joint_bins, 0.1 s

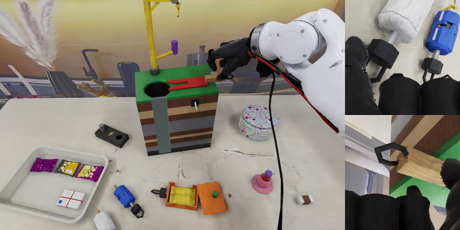R joints -42 -56 60 -86 -35 -12 54, 587 -138 302, -5 42 -91, -99 -13 -1, 32, tips -34 -123 207, -21 -156 205, -30 -119 117, -5 -123 123, 0 -119 94. L joints 83 -24 -1 -128 134 13 -42, 207 165 35, 46 34 -82, 60 -80 0, 37, tips -11 116 221, -3 158 210, -11 112 130, -3 124 111, 16 121 105. Camera 71 -10 673, 69 2 -72, -2 -100 -4

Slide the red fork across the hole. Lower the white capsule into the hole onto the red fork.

126 127 127 128 126 128 125 87 128 128 128 128 128 128 128 128 128 128 128 128 128 128 128 127 128 127 131 126 129 132 111 128 128 128 128 128 128 128 128 128 128 128 128 128 128 128
